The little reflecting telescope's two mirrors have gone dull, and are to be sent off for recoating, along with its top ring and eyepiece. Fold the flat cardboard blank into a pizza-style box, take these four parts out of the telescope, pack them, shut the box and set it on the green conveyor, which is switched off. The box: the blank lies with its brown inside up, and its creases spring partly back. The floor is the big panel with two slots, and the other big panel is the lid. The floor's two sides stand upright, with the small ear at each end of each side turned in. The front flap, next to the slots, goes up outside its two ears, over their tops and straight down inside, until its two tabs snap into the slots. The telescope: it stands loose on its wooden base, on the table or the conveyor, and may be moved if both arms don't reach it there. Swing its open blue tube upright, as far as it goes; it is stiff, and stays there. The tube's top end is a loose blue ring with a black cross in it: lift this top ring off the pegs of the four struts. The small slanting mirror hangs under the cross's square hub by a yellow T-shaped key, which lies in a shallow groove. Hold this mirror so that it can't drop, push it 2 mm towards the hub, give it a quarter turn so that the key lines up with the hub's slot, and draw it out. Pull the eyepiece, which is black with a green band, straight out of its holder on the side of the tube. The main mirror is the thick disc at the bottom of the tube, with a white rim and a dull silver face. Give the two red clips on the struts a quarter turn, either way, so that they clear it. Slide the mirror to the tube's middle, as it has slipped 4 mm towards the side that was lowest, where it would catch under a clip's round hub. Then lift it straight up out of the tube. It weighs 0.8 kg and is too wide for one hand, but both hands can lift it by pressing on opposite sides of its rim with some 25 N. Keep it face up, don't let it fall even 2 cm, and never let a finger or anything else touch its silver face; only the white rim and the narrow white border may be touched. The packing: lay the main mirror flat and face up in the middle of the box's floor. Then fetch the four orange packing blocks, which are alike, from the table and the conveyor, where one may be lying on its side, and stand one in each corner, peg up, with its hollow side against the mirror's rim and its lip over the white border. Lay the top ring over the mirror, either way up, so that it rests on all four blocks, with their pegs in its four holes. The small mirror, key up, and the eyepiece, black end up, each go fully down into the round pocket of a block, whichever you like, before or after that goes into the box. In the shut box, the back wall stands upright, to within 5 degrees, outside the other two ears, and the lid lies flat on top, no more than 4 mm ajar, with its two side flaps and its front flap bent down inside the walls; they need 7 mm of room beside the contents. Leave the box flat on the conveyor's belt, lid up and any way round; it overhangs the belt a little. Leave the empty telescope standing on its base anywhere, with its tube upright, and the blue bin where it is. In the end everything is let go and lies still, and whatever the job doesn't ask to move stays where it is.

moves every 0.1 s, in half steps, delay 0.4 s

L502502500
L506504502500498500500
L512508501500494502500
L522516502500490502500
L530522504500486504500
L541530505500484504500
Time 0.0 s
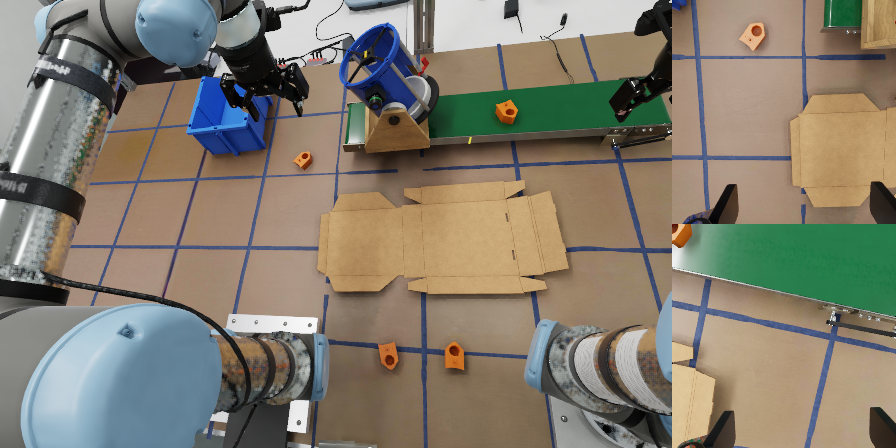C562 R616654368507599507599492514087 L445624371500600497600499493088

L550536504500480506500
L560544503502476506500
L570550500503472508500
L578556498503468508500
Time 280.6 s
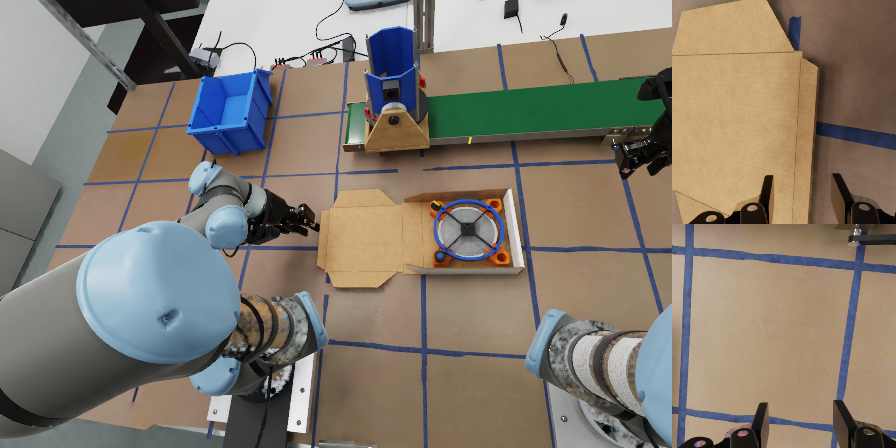C562 R615673347500600500600500503046 L440702345549587495413549501042

hold
hold
hold
hold
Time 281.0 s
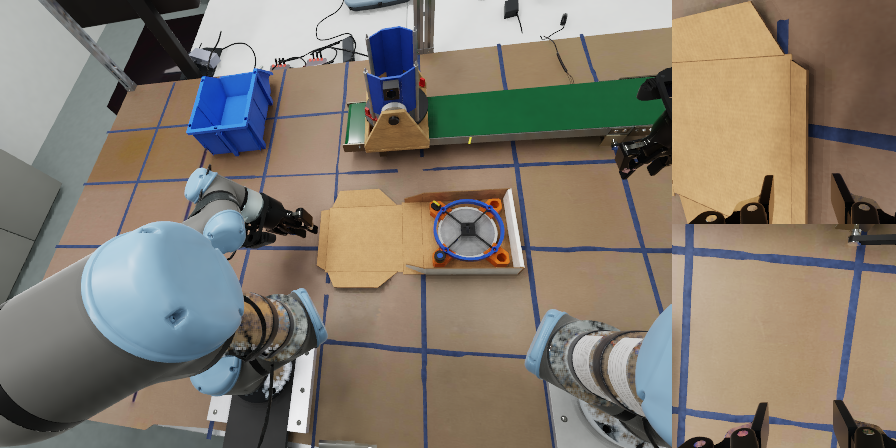C562 R615673347500600500600500503046 L439702344550587496413550505042

hold
hold
L506510502500500500480
L512520501500500500480
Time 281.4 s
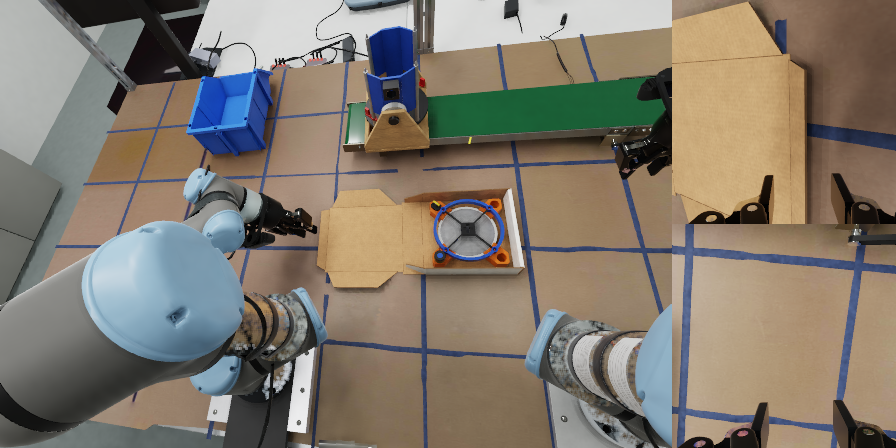C562 R615673347500600500600500503046 L439702344550586497414550506042

L516530501500500500480
L520534498
L522534496500500500488
L520532496
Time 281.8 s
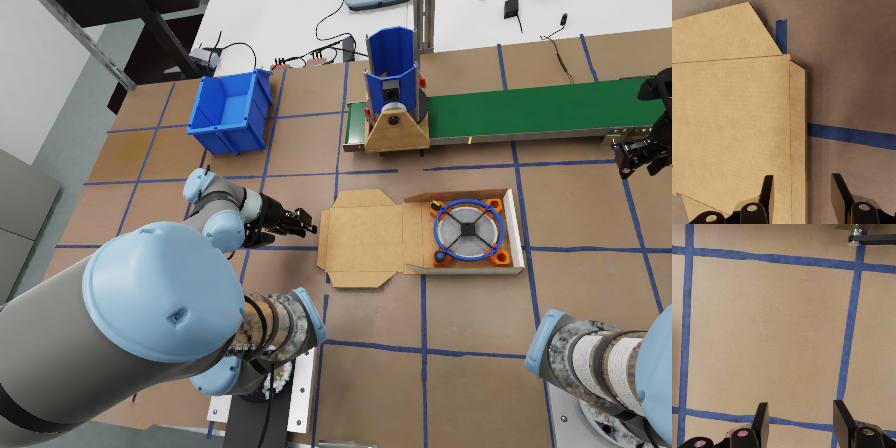C562 R615673347500600500600500503046 L439702344550587497414550506042

L520530496
L516528497
L516524497
L514522497
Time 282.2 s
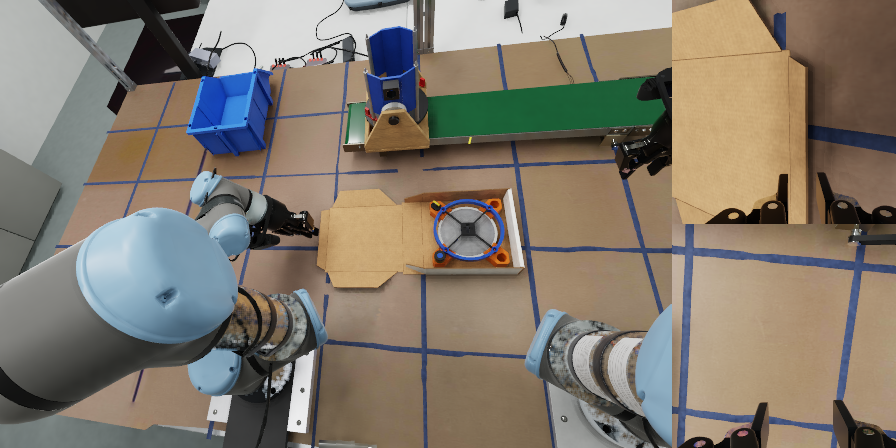C562 R615673347500600500600500503046 L441706344550586497414550506022

L512518497
L508514497
L506510498
L508506499500500500490
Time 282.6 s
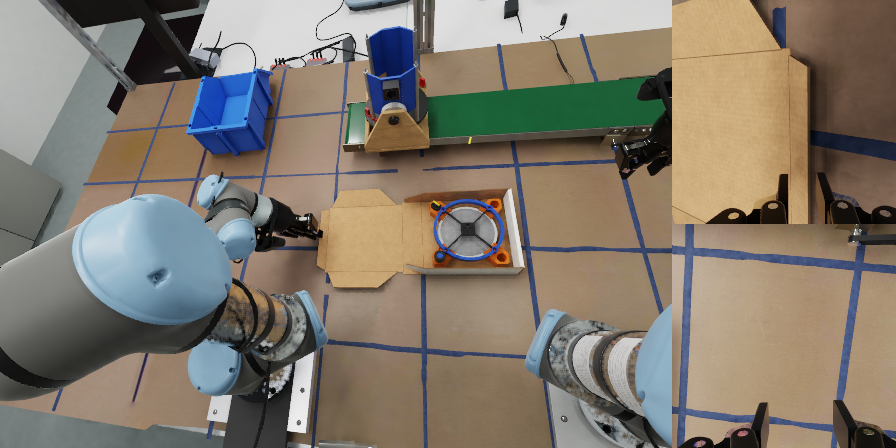C562 R615673347500600500600500503046 L443709344550587497414550506022

L512506499500500500490
L512504499498500500490
L512504497
L512504497498500500495
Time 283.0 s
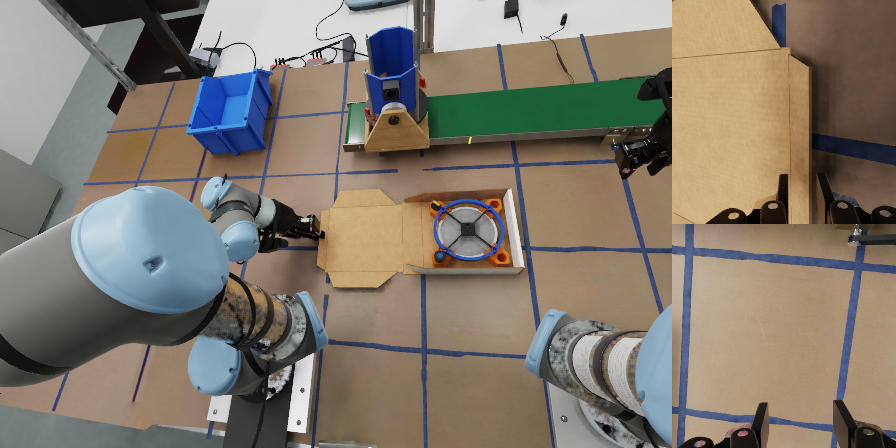C562 R615673347500600500600500503046 L444710344550587497414550506022

L512504497
L510502499500500500488
L508502499500500500488
L506502498500500500488
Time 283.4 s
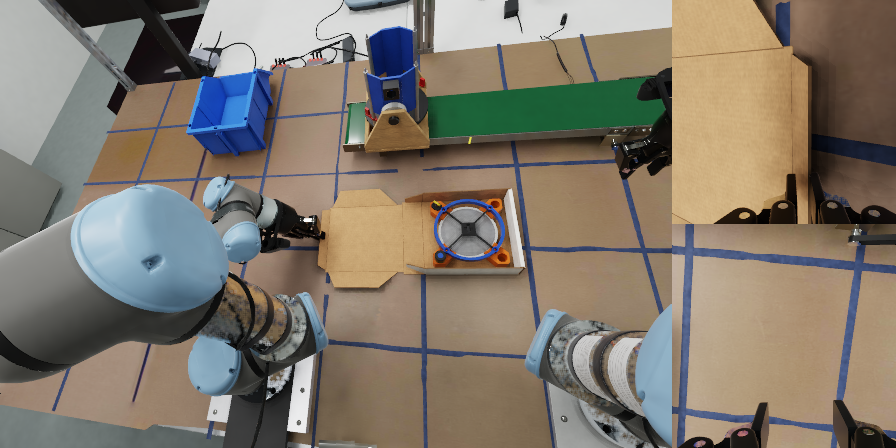C562 R615673347500600500600500503046 L445711344550587497414550505012

L504502498
L504502498500500500494
L502502498
L502502498
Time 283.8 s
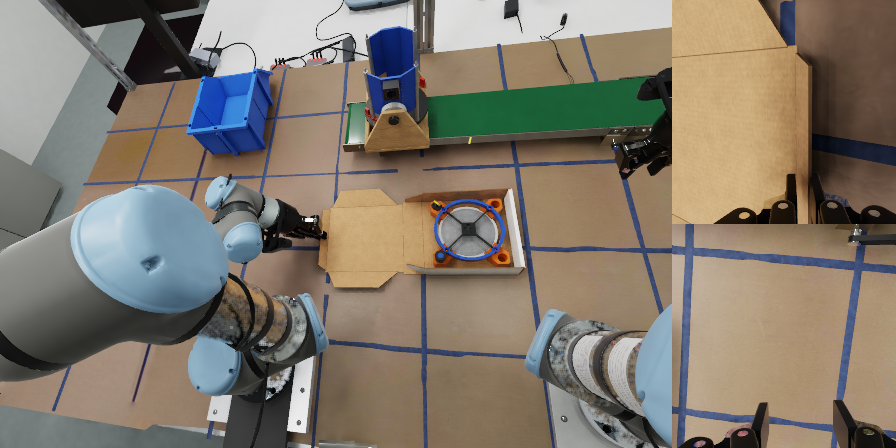C562 R615673347500600500600500503046 L446711344550587497414550505009

L502502498
L502502498
L502502498
L502502498
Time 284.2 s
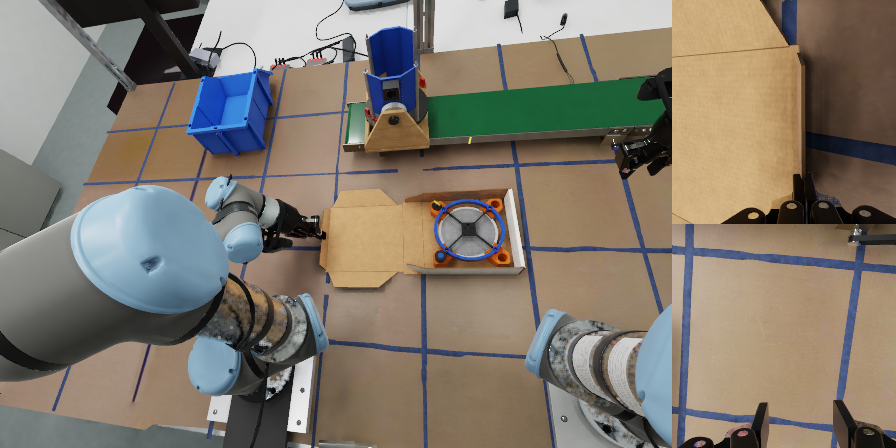C562 R615673347500600500600500503046 L446711344550587497414550505003

L502502498
L504502498499502514497
L504502498500502526497
L504502496500502528497
L504502496501500534497
L504502496503500536497
L504502496503500534497
L504502496501500538497
L504502496501500540497
